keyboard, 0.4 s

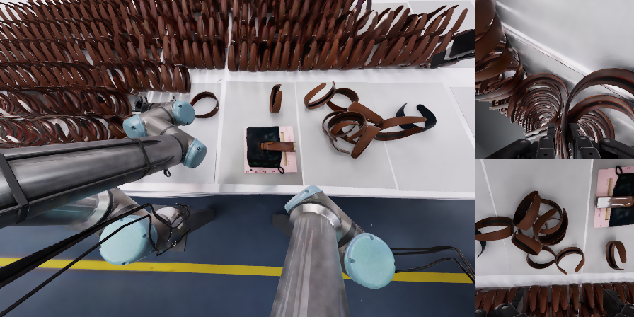R 391 213 241, 4 88 47, -100 0 8, 87. L -449 521 364, -87 40 28, 0 57 -82, 19. Camera 644, -3 95 30, 100 3 0

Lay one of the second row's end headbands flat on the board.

L> d8 r9 w11 x19
